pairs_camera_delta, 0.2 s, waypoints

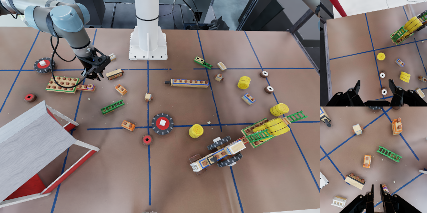R -314 -153 691, -5 42 91, -54 75 -38, 21. L 769 -148 600, -3 52 86, -99 -15 5, 87. Camera 700, 5 -42 -90

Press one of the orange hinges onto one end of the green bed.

R: position x=+64 y=+11 z=+14 rotation rx=-0.5 ry=+3.0 rz=+5.7 grip=+34
